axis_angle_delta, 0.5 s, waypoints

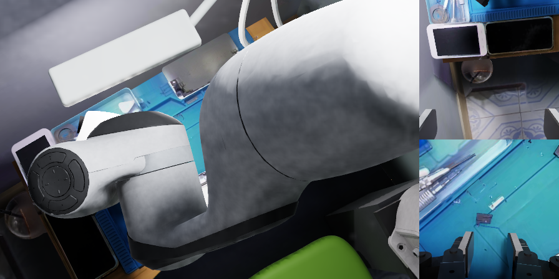R 313 140 55, 14 -11 -98, -59 -80 1, 29. L 328 308 314, -1 2 -100, -100 2 1, 85. Camera 142 64 859, 19 -10 -98, -45 -89 0

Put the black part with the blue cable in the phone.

right position: 1.4 -0.6 -1.2; rotation: 0.15 0.08 -0.99 3.1; gripper: 2.9
